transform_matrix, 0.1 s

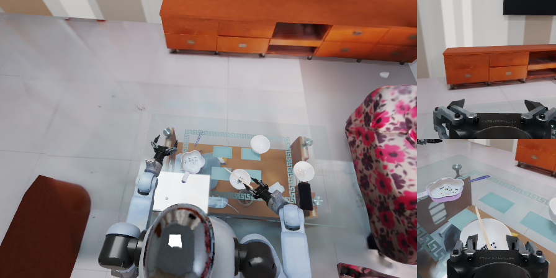R 336 -259 114, 61 52 -60, 65 -76 0, 51. L 540 198 166, 96 -17 -24, -17 -98 -1, 103. Camera 46 -43 1226, 43 1 -90, 8 -100 2
right matrix: 0.456 0.647 0.611 0.336 0.388 -0.762 0.519 -0.259 0.801 0.000 -0.598 0.114; gripper: 0.051
left matrix: 0.235 -0.173 0.956 0.540 -0.047 -0.985 -0.167 0.198 0.971 -0.006 -0.240 0.166; gripper: 0.103

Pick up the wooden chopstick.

right matrix: 0.384 0.776 0.500 0.354 0.471 -0.630 0.617 -0.236 0.794 -0.001 -0.608 0.093; gripper: 0.030
